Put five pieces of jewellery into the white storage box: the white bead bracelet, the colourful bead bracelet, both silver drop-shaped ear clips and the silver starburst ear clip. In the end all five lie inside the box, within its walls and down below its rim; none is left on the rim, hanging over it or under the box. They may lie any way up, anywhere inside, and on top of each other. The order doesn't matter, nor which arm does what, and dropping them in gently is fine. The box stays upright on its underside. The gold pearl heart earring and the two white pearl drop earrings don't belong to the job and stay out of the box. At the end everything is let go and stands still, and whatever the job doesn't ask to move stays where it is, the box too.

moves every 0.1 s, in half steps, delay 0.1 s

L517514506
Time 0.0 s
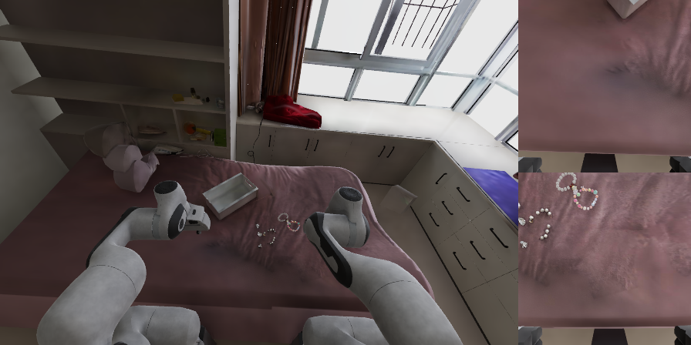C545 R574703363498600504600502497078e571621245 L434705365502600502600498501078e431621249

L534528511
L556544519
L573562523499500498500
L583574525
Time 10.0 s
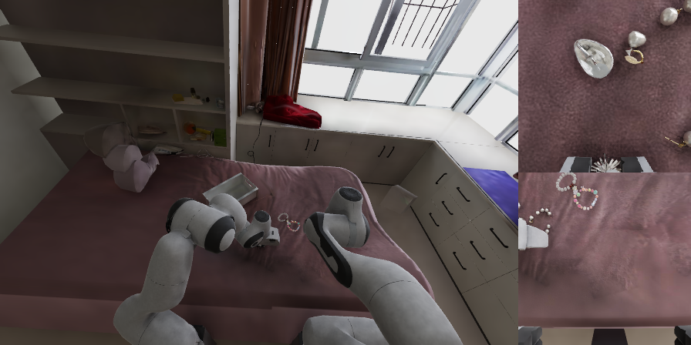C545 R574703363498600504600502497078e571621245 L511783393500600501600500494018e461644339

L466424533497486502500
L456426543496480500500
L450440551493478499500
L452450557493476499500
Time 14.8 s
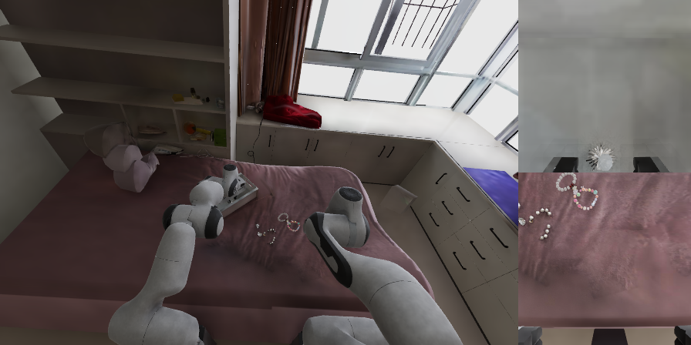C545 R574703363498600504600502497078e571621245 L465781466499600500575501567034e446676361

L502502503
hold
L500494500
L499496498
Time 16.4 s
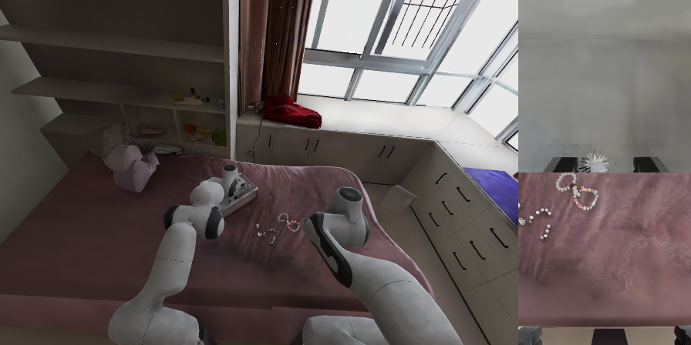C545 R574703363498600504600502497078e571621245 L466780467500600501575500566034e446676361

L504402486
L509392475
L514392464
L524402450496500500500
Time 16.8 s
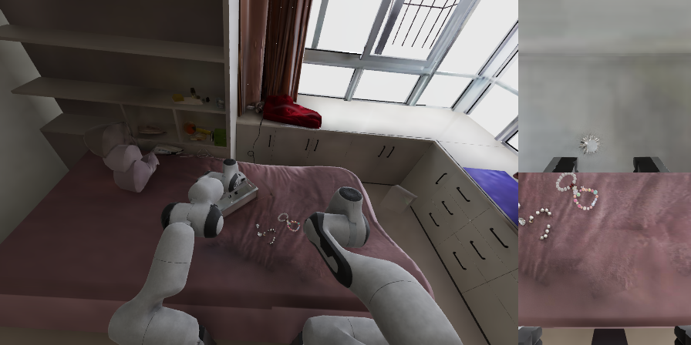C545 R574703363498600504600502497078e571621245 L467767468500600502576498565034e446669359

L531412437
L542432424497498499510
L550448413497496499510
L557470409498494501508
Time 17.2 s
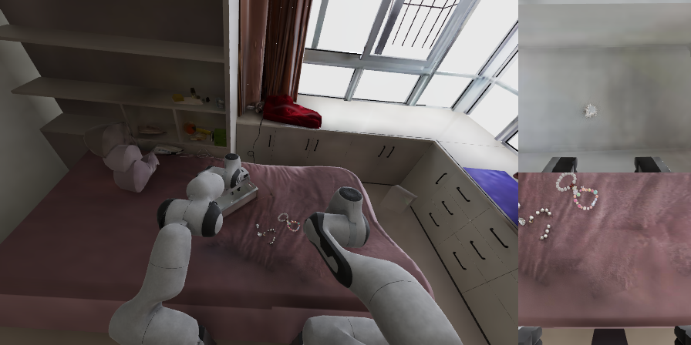C545 R574703363498600504600502497078e571621245 L473756462501600501577498564042e448658354

L560486407500494500500
L561502408502494499500
L560510411502494499500
L561514413503494498500
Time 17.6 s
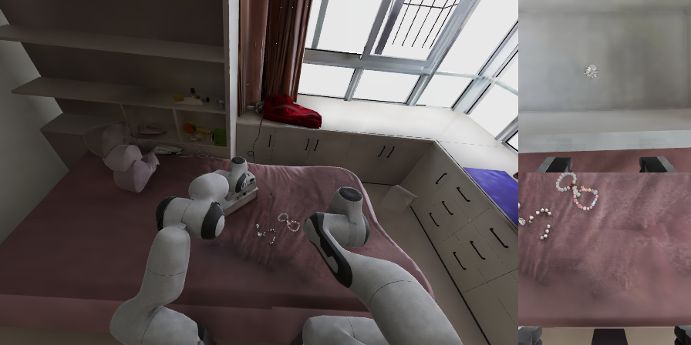C545 R574703363498600504600502497078e571621245 L483755450501600501577499564042e452651348

L562514415504494500500
L562514415504494500500
L562514415504494500500
L561516417504494500500
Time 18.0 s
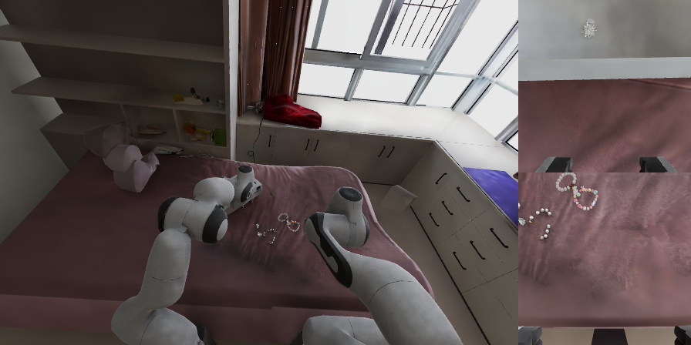C545 R574703363498600504600502497078e571621245 L492759440501600501577498564042e455647344

L560518418504494500500
L542510440504496500500
L536512445504496500500
L531512453504496500500
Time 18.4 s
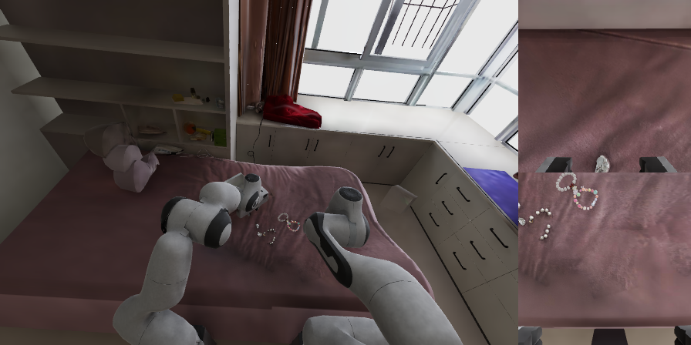C545 R574703363498600504600502497078e571621245 L500763431502600502577498564042e458645342

L530512456504496500500
L525508463504496500500
L522510469
L517512477
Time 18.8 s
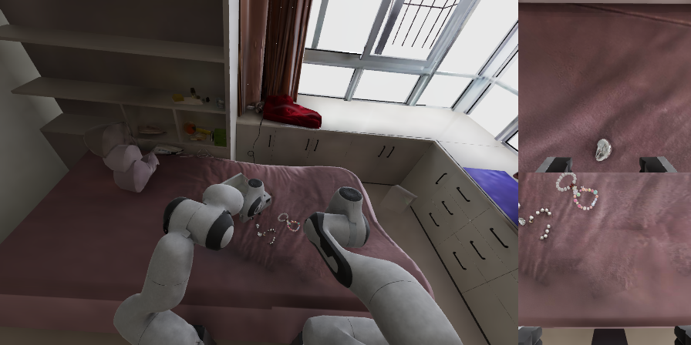C545 R574703363498600504600502497078e571621245 L504766426502600502576497565042e460645341

L514514481
L514516483
L515518485
L515520487
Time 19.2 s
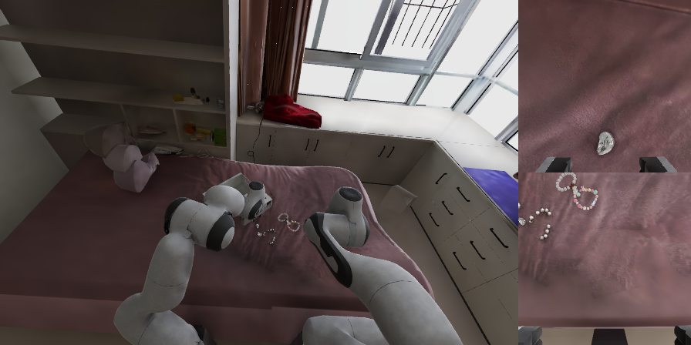C545 R574703363498600504600502497078e571621245 L504767424502600502576497565042e461645340

L516522488
L516522491
L515520494
L514516497
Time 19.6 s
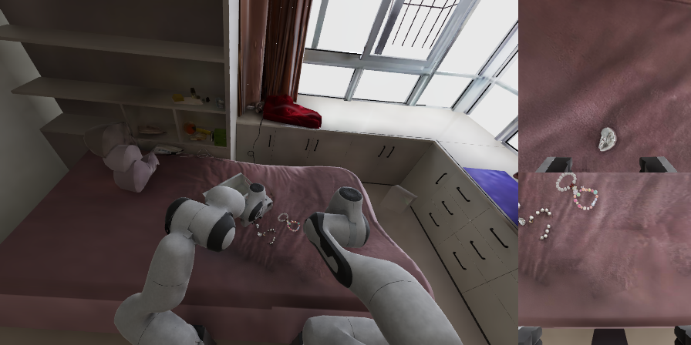C545 R574703363498600504600502497078e571621245 L505769422502600502576497565042e461645340

L512512498
L511510499
L511508499
L511508499
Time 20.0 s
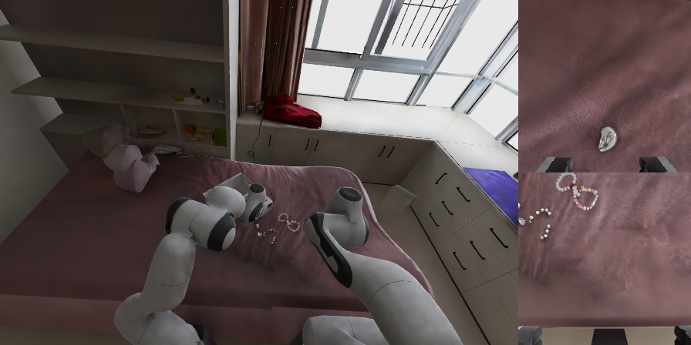C545 R574703363498600504600502497078e571621245 L506769422502600503576497565042e462646340

L511508499
L506506499
L503504501
hold
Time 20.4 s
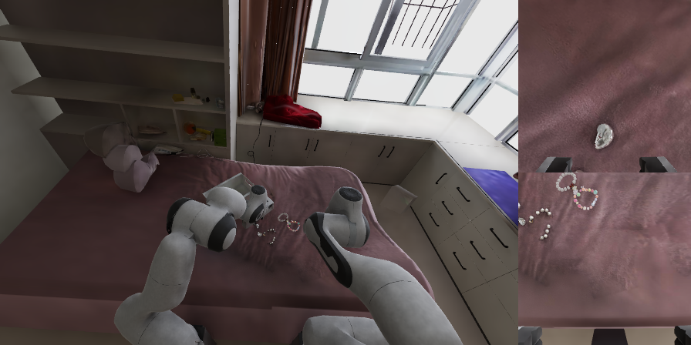C545 R574703363498600504600502497078e571621245 L507771422502600504575496566042e462646341

hold
hold
hold
hold
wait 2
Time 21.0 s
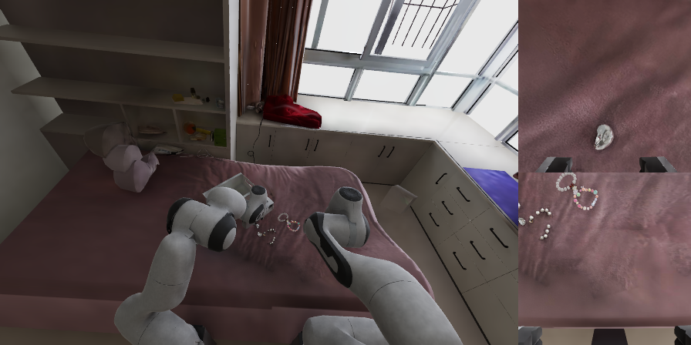C545 R574703363498600504600502497078e571621245 L507771422502600504575496566042e462647341

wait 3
L505518504
L507536508497500502500
L507552508
L506560510495500503500
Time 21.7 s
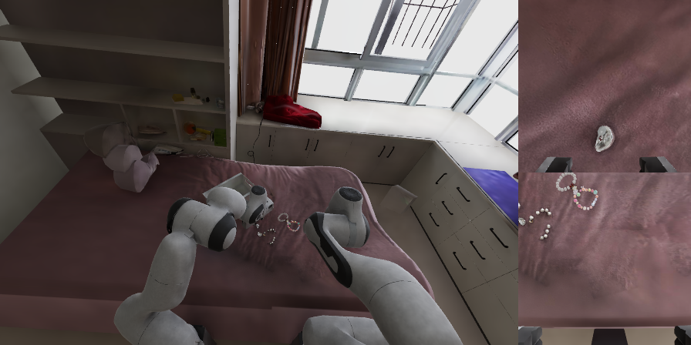C545 R574703363498600504600502497078e571621245 L507773422501600503575497566042e462648342

L505550509
L506542510
L505534509
L505528509498500501500
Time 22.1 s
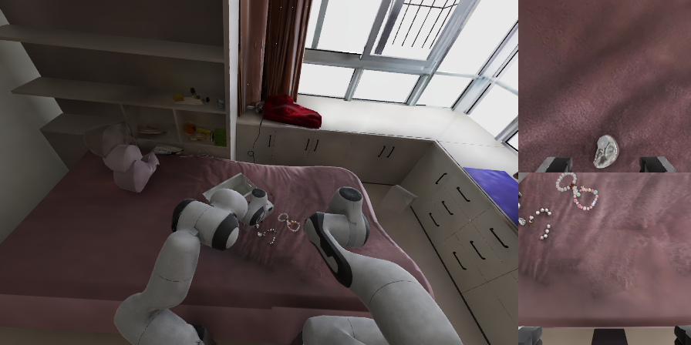C545 R574703363498600504600502497078e571621245 L507779422500600501575499566042e464652344

L505526509
L504524507
L503522505
L502520503
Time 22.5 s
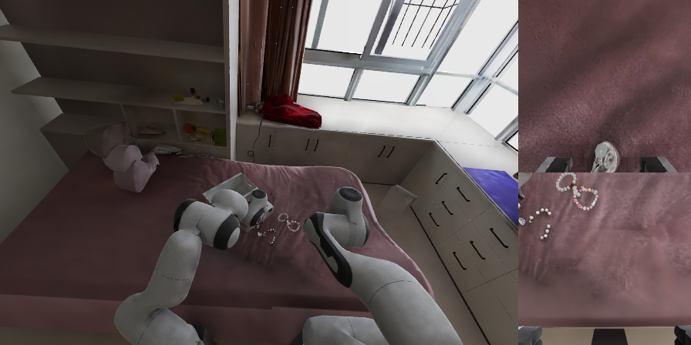C545 R574703363498600504600502497078e571621245 L507782422500600501575500566042e464654345

L502520503498500501500
L502518503
L502518503
L501516502
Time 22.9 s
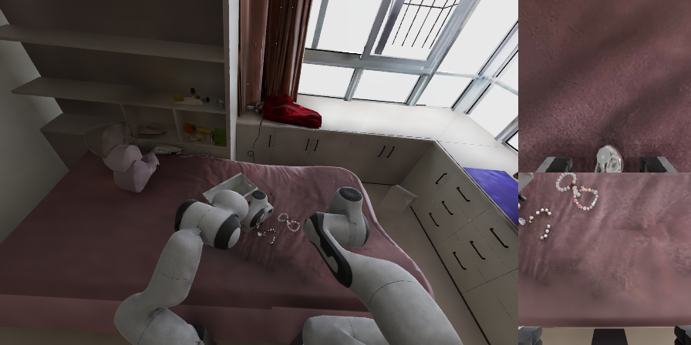C545 R574703363498600504600502497078e571621245 L507783422500600500575500566042e464655346

L501514502
L501510502
L502508503
L502506503500500500495
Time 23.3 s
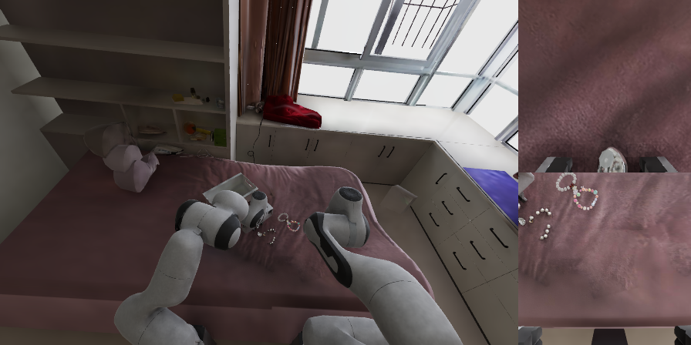C545 R574703363498600504600502497078e571621245 L506784422500600500575500566042e465655346

L502506503500500500495
L502506503500500500495
L502506503500500500495
L502506503500500500495
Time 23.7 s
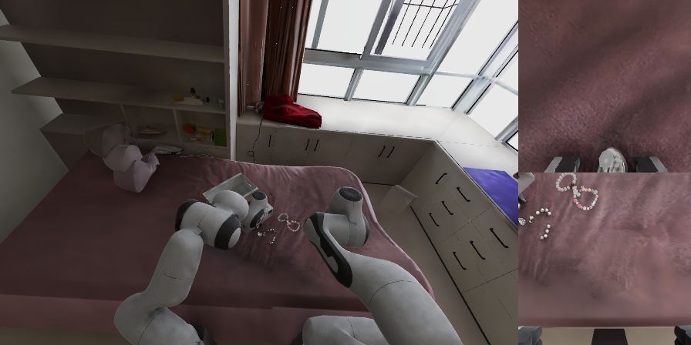C545 R574703363498600504600502497078e571621245 L507784422500600500575501566033e465656346

L502504503500500500495
L501502502500500500495
L501500502500500500495
L500500500500500500495
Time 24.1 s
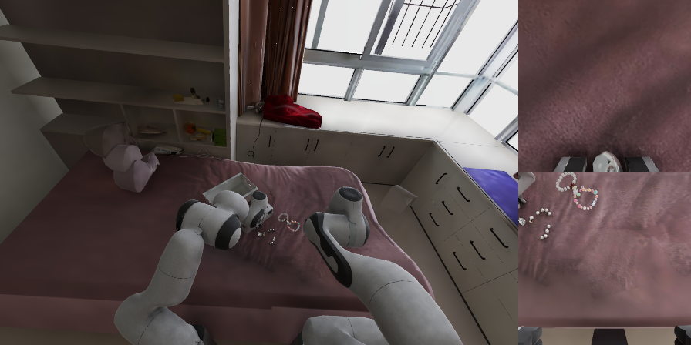C545 R574703363498600504600502497078e571621245 L507785422500600500575500566017e465656347

L499500498500500500495
L499500498500500500495
L499500498500500500495
L499500498500500500495
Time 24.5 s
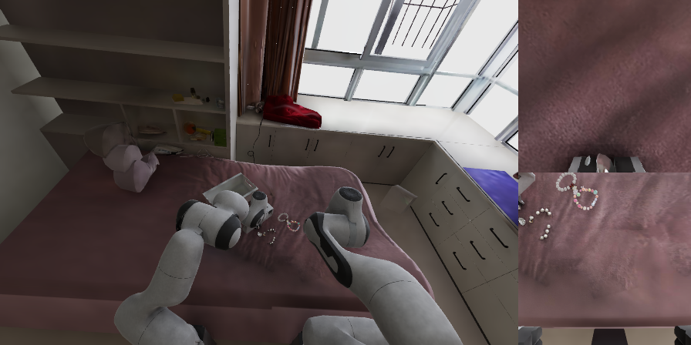C545 R574703363498600504600502497078e571621245 L507785422500600500575500566010e465656347

L499500498500500500495
L499500498500500500495
L499498498500500500495
L499498498500500500495
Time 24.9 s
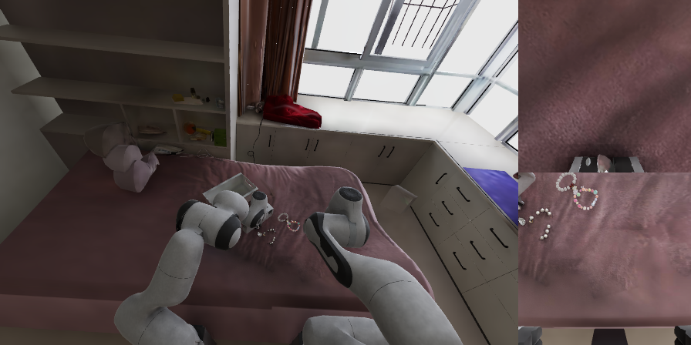C545 R574703363498600504600502497078e571621245 L507785422500600500575500566009e465656347

L499498498500500500508
hold
hold
hold
hold
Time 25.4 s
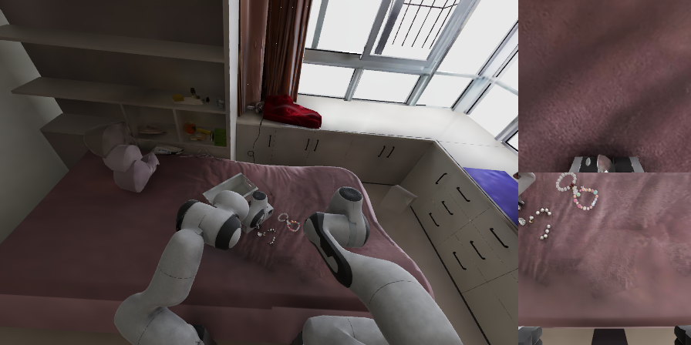C545 R574703363498600504600502497078e571621245 L507785422500600500575500566009e465656346

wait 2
L499482498
L499464498
L498436501
L496410500
L488394500
L478388498
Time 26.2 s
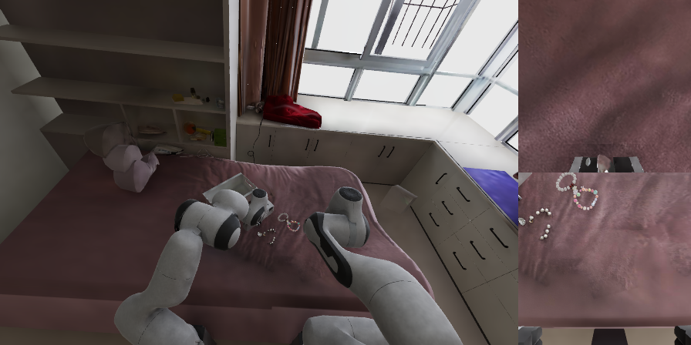C545 R574703363498600504600502497078e571621245 L508778425501600502575498566009e464653344

L467390502495502503500
L458396507492502502500
L449410515492502502500
L439420523494504501500
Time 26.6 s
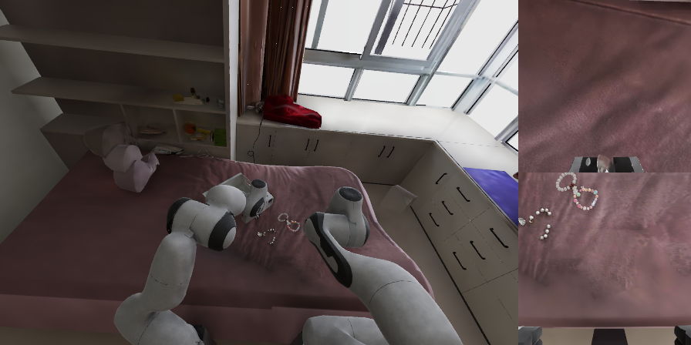C545 R574703363498600504600502497078e571621245 L504763428500600503574498567009e460646341

L432436534494504501500
L429448542493504499500
L430462551493502499500
L431472557493502499500
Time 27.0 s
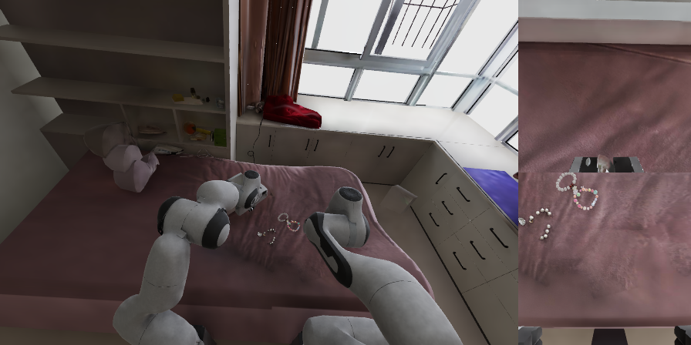C545 R574703363498600504600502497078e571621245 L494755435500600503574498567009e456643340

L431482561494502501500
L433490565494504501500
L435498568493504499500
L436502570493504499500
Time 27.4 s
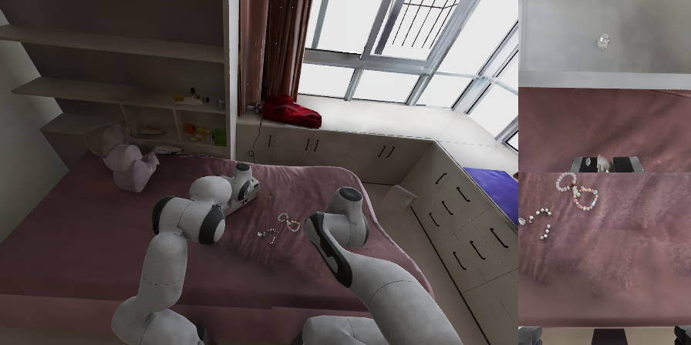C545 R574703363498600504600502497078e571621245 L484752443500600503574498567009e452644343

L435506573493502499500
L434506574493502499500
L435510576493502499500
L435516576493504499500
